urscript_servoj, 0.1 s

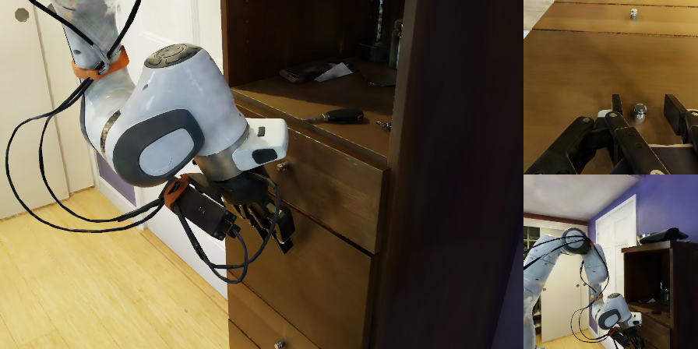R joints -7 26 -1 -144 -3 195 -7, 551 -66 29, 43 -5 -90, -7 99 -8, 43. Camera 124 -642 513, 51 73 -46, 82 -57 0
servoj([-0.1140, 0.4543, -0.0186, -2.5121, -0.0610, 3.4094, -0.1258])
rq_move(127)

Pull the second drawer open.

servoj([-0.0848, 0.4709, -0.0456, -2.5040, -0.0441, 3.4348, -0.1316])
